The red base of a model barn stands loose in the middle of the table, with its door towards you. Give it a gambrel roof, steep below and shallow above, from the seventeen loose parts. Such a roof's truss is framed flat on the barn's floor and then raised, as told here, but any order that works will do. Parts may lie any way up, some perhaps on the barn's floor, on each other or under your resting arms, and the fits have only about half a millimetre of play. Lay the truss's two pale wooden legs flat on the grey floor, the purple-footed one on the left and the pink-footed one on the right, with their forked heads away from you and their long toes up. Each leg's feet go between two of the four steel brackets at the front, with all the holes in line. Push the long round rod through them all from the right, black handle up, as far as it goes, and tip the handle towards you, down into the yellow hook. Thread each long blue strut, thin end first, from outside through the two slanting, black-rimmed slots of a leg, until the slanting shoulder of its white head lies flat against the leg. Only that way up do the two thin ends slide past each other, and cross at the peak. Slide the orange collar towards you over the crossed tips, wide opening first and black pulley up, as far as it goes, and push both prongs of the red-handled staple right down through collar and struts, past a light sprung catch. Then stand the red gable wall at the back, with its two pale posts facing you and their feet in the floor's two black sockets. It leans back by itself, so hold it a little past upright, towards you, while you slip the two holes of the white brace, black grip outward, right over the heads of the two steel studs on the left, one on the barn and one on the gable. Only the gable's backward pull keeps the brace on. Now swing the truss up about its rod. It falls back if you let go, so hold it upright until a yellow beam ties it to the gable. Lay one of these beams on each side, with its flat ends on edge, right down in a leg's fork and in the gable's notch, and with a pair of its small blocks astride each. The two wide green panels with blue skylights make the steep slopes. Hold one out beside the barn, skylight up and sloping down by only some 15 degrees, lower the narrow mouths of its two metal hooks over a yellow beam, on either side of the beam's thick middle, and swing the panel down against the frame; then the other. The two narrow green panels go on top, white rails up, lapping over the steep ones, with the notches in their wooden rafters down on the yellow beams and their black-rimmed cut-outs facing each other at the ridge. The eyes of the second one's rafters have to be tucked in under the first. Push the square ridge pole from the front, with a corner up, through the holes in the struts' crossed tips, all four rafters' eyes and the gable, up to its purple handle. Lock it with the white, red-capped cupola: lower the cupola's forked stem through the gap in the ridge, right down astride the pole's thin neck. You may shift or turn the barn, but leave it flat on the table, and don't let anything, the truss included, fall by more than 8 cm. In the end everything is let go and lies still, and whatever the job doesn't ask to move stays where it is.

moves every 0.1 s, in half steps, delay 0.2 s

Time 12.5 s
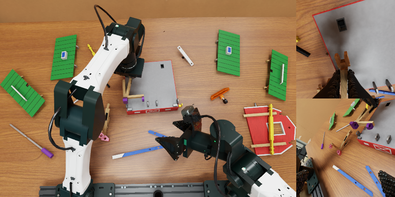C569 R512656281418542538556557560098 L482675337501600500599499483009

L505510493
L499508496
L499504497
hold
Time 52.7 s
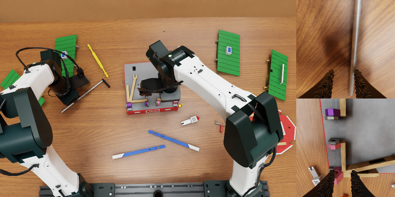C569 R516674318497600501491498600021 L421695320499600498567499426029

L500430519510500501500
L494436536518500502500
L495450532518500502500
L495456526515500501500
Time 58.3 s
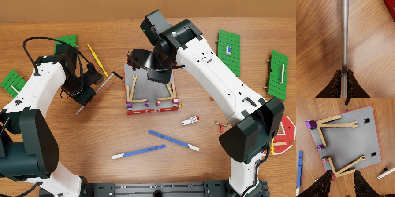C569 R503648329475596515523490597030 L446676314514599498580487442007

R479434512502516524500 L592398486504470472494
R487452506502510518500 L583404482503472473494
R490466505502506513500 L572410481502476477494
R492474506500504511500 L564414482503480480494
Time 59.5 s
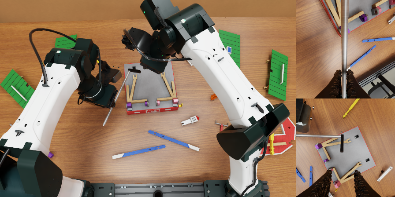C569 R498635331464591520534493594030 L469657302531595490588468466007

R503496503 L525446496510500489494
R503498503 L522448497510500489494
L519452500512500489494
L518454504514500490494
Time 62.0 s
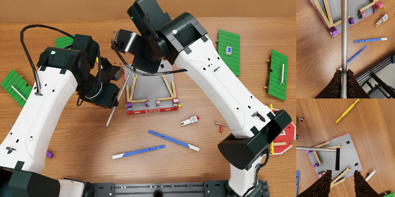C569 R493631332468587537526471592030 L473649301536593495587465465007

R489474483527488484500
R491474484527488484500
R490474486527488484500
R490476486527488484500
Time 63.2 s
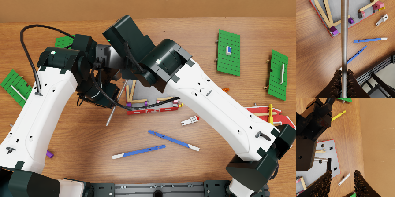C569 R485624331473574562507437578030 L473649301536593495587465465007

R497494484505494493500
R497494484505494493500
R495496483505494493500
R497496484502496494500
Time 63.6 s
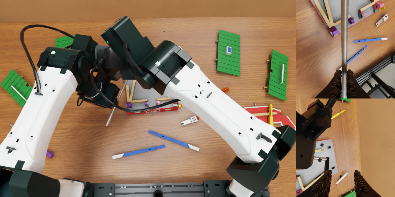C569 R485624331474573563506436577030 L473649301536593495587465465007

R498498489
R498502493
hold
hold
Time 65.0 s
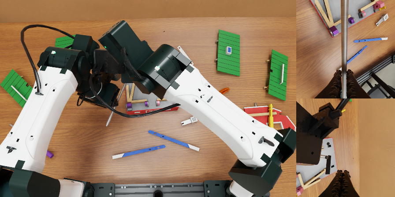C569 R485623328475573563503435576000 L473650301535593494587465465007

hold
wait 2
R499500502500500500530
R499500502500500500530
R499500502500500500518
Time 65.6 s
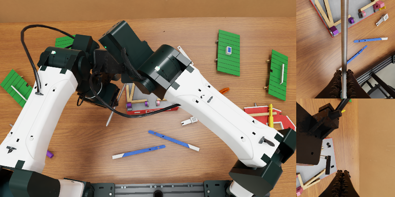C569 R485623328475573564503435576012 L473650301535593494587465465007

hold
hold
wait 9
R499500502500500500470
R499500502500500500470
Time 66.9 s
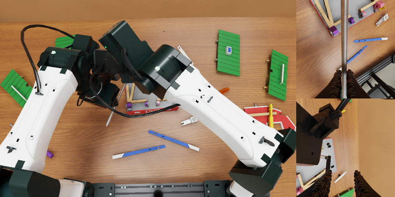C569 R485623328475573563502435576030 L473650301535593494587465465007

R499498502500502500491
hold
hold
R504508501
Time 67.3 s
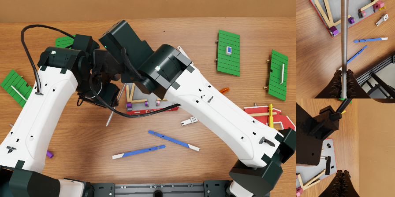C569 R484622328473572564503435576000 L473650301535593494587465465007

R504508501
R502510501
R502508501
R502506501
R500504500
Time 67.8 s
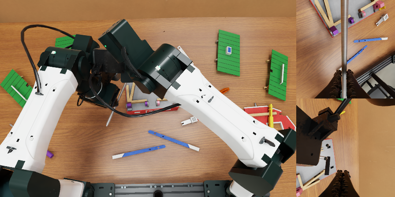C569 R484623328474573563502435576000 L473650301535593494587465465007

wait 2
R499502502500500500530
R499502502500500500530
R500502500500500500518
hold
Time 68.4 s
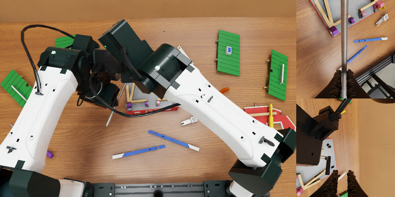C569 R484623328474573563502435576030 L473650301535593494587465465007

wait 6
R502508501491502507500
R506516500480506514500
R511524500470508519500
R517528500462510523500
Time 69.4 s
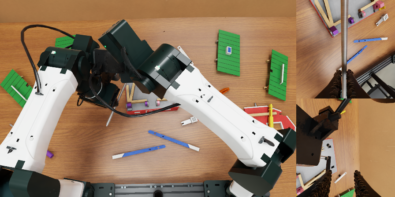C569 R484624328474574562504437577030 L473650301536593494587465465007

R520520503463512527500
R520510503462514529500
R520504498462512529500
R517506500462512529500
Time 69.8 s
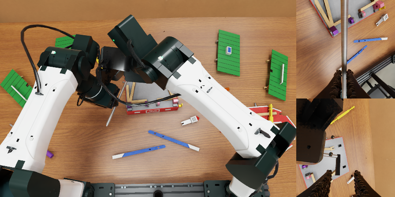C569 R489631328472583549514454587030 L473649301536593494587465465007

R517508500464512530500
R518506498464512530500
R517506495465510528500
R514504496468508525500
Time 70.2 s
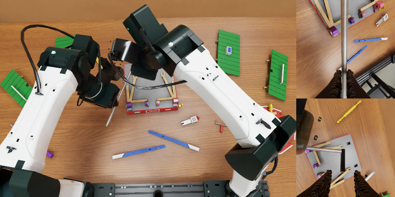C569 R493634329467587536526472593030 L473649301536593494587465465007

R510502497474506520500
R505492498483504517500
R505488498488504515500
R508488501490504511500
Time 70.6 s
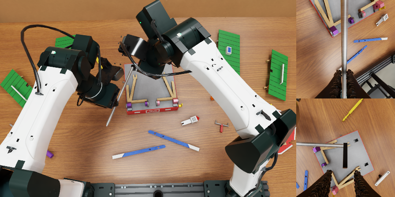C569 R495638329462589525532488594030 L473649301536593494587465465007

R514492503490504509500
R517492506490504509500
R511490504493504508500
R506488500495502507500
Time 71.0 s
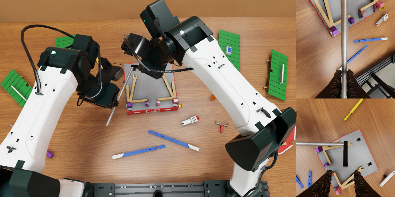C569 R497639330461589522534492594030 L473649301536593494587465465007

R503486499497500508500
R503484499497500508500
R503484499497500508500
R503486499498500506500
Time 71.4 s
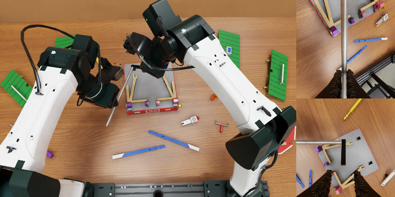C569 R497639330460589521535494593030 L473649301536593494587465465007

R504486501
R502486501
R500490500
R500494500
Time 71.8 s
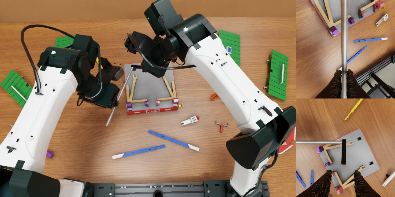C569 R498638330459589520536495593030 L473649301536593494587465465007

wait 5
R496510501
R490522503501500498500
R491526501
R490536499
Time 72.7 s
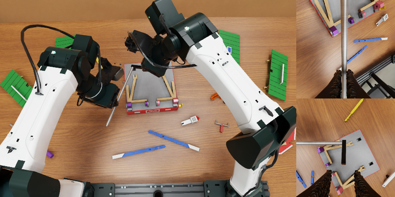C569 R497637330457588521536495593030 L473649301536593494587465465007

R490542499495500496500
R490542499495500496500
R491542497494500494500
R491544497494500494500
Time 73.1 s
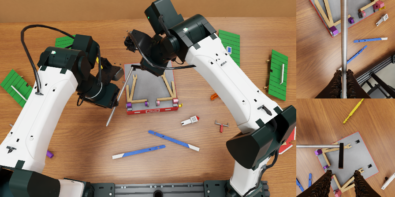C569 R496639331457587522536494593030 L473649301536593494587465465007

R488546498496500494500
R485546499495498496500
R486548497496498494500
R487542493496498494500
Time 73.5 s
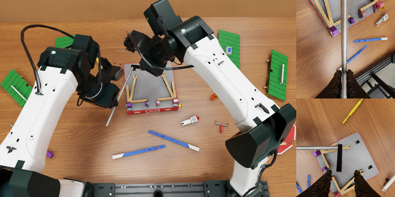C569 R496641332457587522536494593030 L473649301536593494587465465007

R491538490494498494500
R491534490496498494500
R491532490496498494500
R491532490496498494500
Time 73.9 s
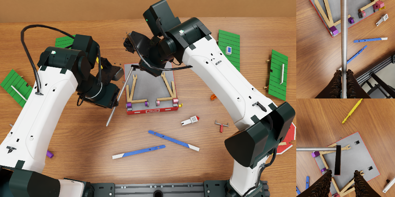C569 R495642333457587522536495593030 L473649301536593494587465465007

R491532490496498494500
R492526493496498494500
R497518497
R500508500
hold
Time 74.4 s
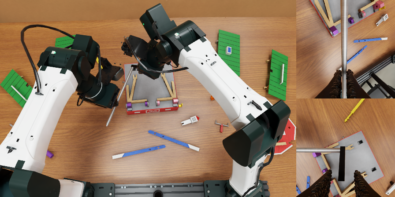C569 R494646332458589519535496594030 L473649301536593494587465465007

hold
R501498498500500500470
R501498498500500500470
R501498498500500500491
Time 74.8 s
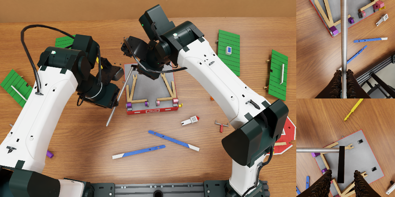C569 R494647332459589520535496594010 L473649301536593495587465465007

R502498501500500500494
R502498501500502500494
R502498501500502500494
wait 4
L500500500500500500514
L500500500500500500510
L500500500500500500506
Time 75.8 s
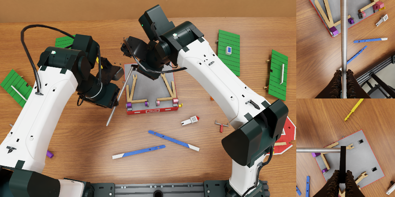C569 R494647332459589520535496593007 L473649301536593495587465465009

hold
hold
hold
hold
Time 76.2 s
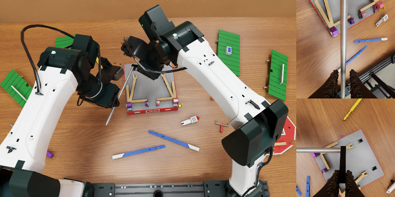C569 R494647332460589520537496593007 L473649301536593495587465465016

L492480504503502499500
L483462507504504499500
L471450517510512495500
L458450523513518492500
R516476497501510504494 L448484539522526486500
R532456494500522506494 L445516553529534483500
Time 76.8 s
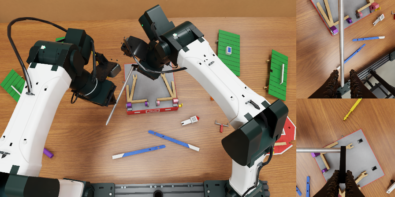C569 R494647332460589520537496593007 L469641301537593497586465462016

R557444495500530506494 L452536553529536485500
R578428502504538506494 L463542546526536486500
R588432510505538504494 L474544538521532488500
R593456514503538499494 L480546533519528490508
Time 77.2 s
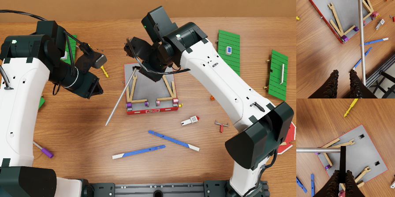C569 R500644330461590521545499589008 L460641310543590508578467446016

R595482514499534496494 L482546532519528490508
R598496516498534493494 L484548533518526491500
R574492511502526494494 L488542521512520491500
R574492507502524494494 L497542516509522493500
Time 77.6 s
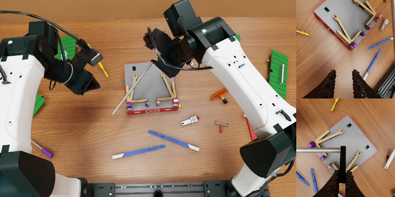C569 R514642332466591525559500581008 L457645318547587514569474433023

R579494504500526494494 L500544519512522491500
R595500508497530490494 L500550525514526490500
R574496507501524492494 L499546515507520492500
R571500502499522491494 L509548510505522491500
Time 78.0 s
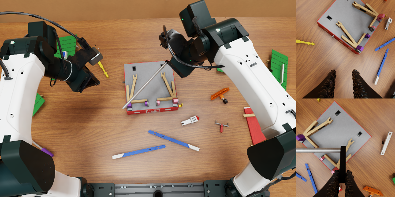C569 R525644332473593524568501573008 L457648322551584518561479424023

R576504495497524490494 L519548511508524490500
R592508496495528490494 L528554512508528488500
R573502498499524491494 L522548504503522491500
R572502496497524490494 L534546501503526491500
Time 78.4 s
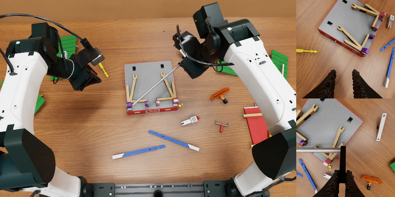C569 R537649331481596521576501565008 L458653326555582518552483416023

R576504489494524492494 L542544502506528489500
R591510488493530489494 L548550502507530487500
R573502492497524490494 L537546496501524490500
R570504489497524490494 L541544493501524490500
